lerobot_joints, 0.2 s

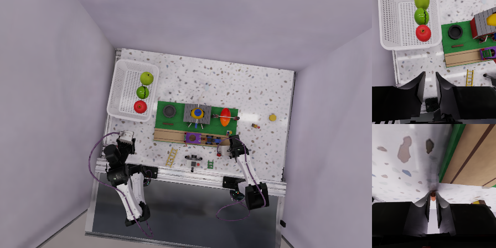R joints 19 86 41 -48 11 -80, 208 -302 14, 1 -20 -98, 99 15 -3, 11. L joints 26 47 61 -60 24 23, 205 338 238, 75 -9 -65, -12 -99 -1, 25. Camera 274 52 1429, 4 1 -100, 13 -99 -1
{"right_j1.pos": 19.1, "right_j2.pos": 86.0, "right_j3.pos": 41.0, "right_j4.pos": -48.1, "right_j5.pos": 10.8, "right_j6.pos": -79.7, "right_grip.pos": 13, "left_j1.pos": 25.5, "left_j2.pos": 46.7, "left_j3.pos": 61.3, "left_j4.pos": -60.4, "left_j5.pos": 23.9, "left_j6.pos": 22.6, "left_grip.pos": 29}

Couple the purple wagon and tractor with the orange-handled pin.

{"right_j1.pos": 18.8, "right_j2.pos": 81.0, "right_j3.pos": 46.2, "right_j4.pos": -56.9, "right_j5.pos": 11.1, "right_j6.pos": -79.8, "right_grip.pos": 1, "left_j1.pos": 25.5, "left_j2.pos": 46.7, "left_j3.pos": 61.3, "left_j4.pos": -60.4, "left_j5.pos": 23.9, "left_j6.pos": 22.6, "left_grip.pos": 29}
